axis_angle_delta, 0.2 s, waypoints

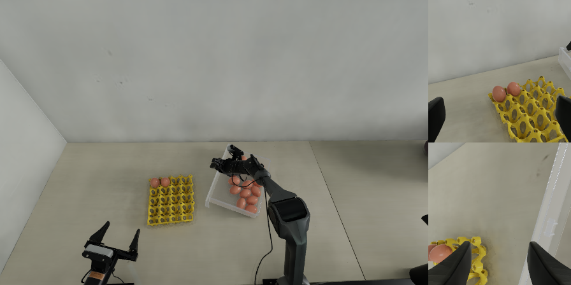R 484 -81 119, 42 59 -68, -5 -74 -67, 48. L 182 254 215, 97 -21 -12, -22 -97 -13, 99. Camera -49 -26 968, 63 -4 -78, -3 -100 3

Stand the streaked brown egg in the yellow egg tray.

right position: 0.5 -3.8 -0.1; rotation: -0.04 0.67 -0.74 12.5; gripper: 4.7
left position: 0.0 0.0 0.0; rotation: -0.98 -0.19 -0.02 0.1; gripper: 9.9
